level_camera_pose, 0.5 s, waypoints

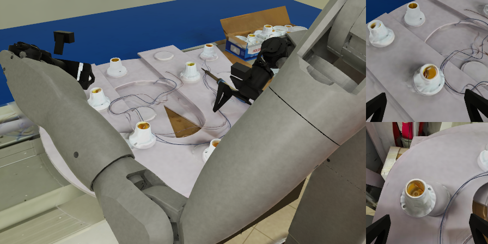R 125 460 613, -59 57 -57, -69 0 72, 88. L -292 413 724, 19 61 77, 97 1 -25, 89. Camera 639, 0 62 79, 100 -1 0
R531615403441557443431500572088 L427603431519561577597501475089

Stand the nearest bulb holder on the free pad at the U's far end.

R531615397444557440427500568089 L428604431519561577597501475090
